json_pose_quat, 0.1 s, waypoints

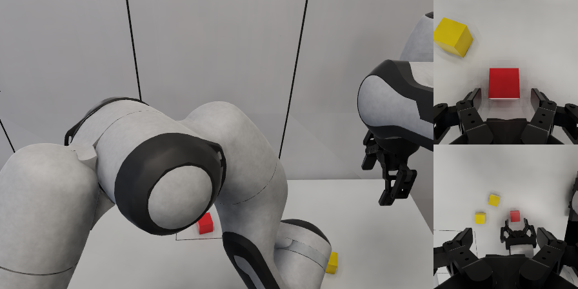R 333 -298 367, 2 2 -100, -100 -1 -2, 85. L 287 -202 39, 4 -49 -87, -100 -9 1, 66. Camera -151 36 882, 76 -4 -65, -4 -100 2
{"right": {"position": [0.333, -0.298, 0.367], "rotation": [0.013, -0.711, 0.703, -0.001], "gripper": 0.085}, "left": {"position": [0.287, -0.202, 0.039], "rotation": [0.174, 0.714, -0.653, 0.186], "gripper": 0.066}}

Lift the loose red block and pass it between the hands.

{"left": {"position": [0.289, -0.202, 0.031], "rotation": [0.171, 0.715, -0.652, 0.187], "gripper": 0.026}}
